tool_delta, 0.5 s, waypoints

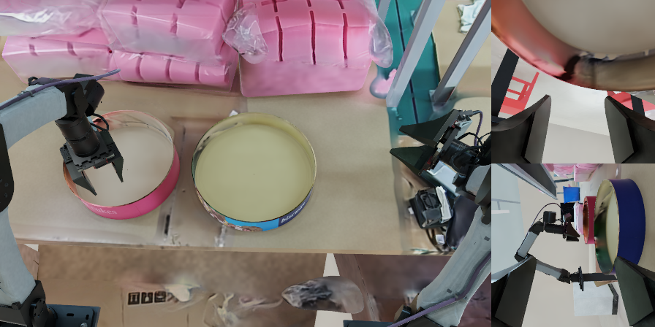R 327 816 489, -78 5 62, 4 100 -3, 87. L -343 857 413, 3 99 -16, 86 6 51, 59. Camera 987, -2 88 47, 100 3 0

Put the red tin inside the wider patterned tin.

R500500500500500500500 L561430500493516490501
